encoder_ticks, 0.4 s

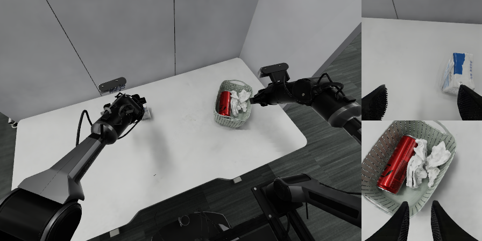R joints -10 65 -48 1 42 -7, 294 -359 222, 55 -10 -83, -9 -99 5, 21. L joints -38 108 -85 43 47 -63, 446 108 193, 65 11 -75, 12 -99 -5, 70. Camera 33 39 717, 47 -17 -87, -35 -94 0
1938,2784,1505,2055,2523,1968,21,1614,3279,1086,2536,2583,1333,70

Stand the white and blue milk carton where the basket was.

1938,2784,1505,2055,2523,1968,21,1637,3249,1133,2519,2547,1366,72
